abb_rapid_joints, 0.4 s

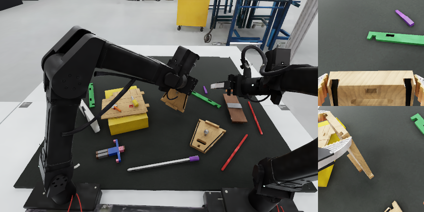R joints -8 71 43 -17 -46 -5, 329 -218 198, 61 62 -50, 44 -78 -44, 90. L joints -50 113 81 -4 -28 -1, 408 -82 176, 81 -25 -53, -44 -86 -25, 72. Camera -208 -4 563, 76 3 -65, 4 -100 0
T_ROB_R: MoveAbsJ [-8.4,70.9,42.8,-16.6,-45.6,-5.3], vmax, fine, tool0;
T_ROB_R: g_MoveTo 90.4;
T_ROB_L: MoveAbsJ [-50.5,112.9,81.0,-3.8,-27.6,-1.3], vmax, fine, tool0;
T_ROB_L: g_MoveTo 71.7;

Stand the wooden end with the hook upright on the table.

T_ROB_L: MoveAbsJ [-52.1,117.0,80.4,9.1,-37.0,-18.4], vmax, fine, tool0;
T_ROB_L: g_MoveTo 31.0;
